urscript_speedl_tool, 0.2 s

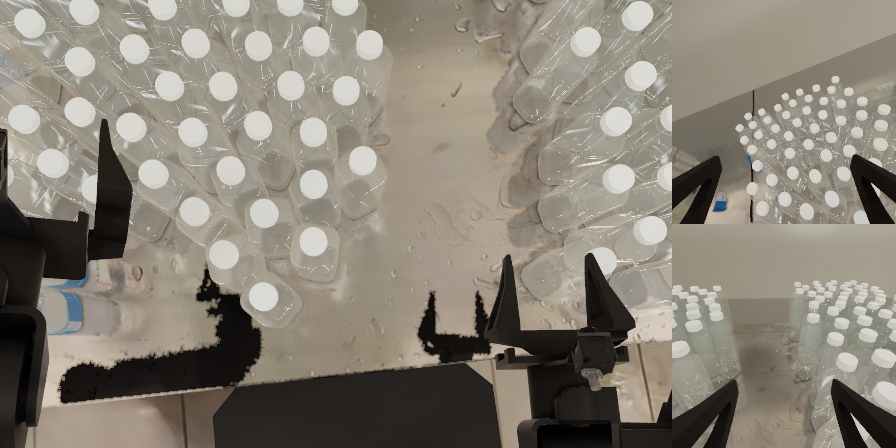R 197 621 63, -1 13 99, 100 -3 2, 72. L -205 417 133, -7 35 93, 95 32 -5, 100. Camera 872, 0 99 16, 100 0 0

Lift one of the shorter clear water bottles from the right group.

speedl(in_tool([-0.148, 0.035, -0.059, -0.75, -0.14, 0.24]), a=5) # right
rq_move(80) # right
speedl(in_tool([0.000, 0.000, 0.000, 0.00, 0.00, 0.00]), a=5) # left
rq_move(2) # left
